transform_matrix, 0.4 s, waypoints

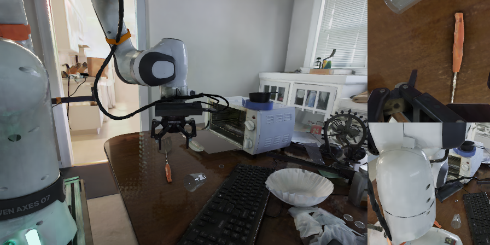R 375 119 87, 2 4 -100, -92 40 -1, 88. Camera 90 -432 354, 49 83 -27, 86 -50 1
matrix: -0.396 -0.918 0.025 0.375 -0.917 0.397 0.038 0.119 -0.045 -0.008 -0.999 0.087; gripper: 0.088

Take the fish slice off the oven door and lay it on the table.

matrix: -0.372 -0.926 0.067 0.372 -0.910 0.378 0.171 0.142 -0.183 0.003 -0.983 0.173
